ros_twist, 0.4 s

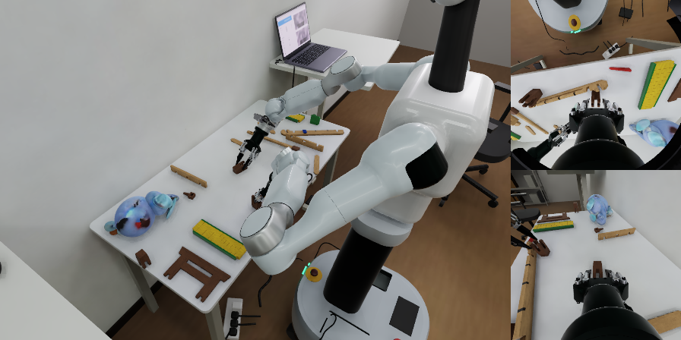R 644 -54 25, 18 68 -71, 97 -26 0, 47. L 442 99 66, 49 -9 -86, 19 98 0, 41. Camera -2 800 962, 41 -62 -67, -84 -55 0

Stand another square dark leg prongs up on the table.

right_twist: {linear: {x: 0.002, y: 0.006, z: -0.008}, angular: {x: 0.00, y: 0.00, z: 0.00}}
right_gripper: {position: 0.044}
left_twist: {linear: {x: -0.020, y: 0.003, z: 0.059}, angular: {x: 0.00, y: 0.00, z: 0.00}}
left_gripper: {position: 0.042}
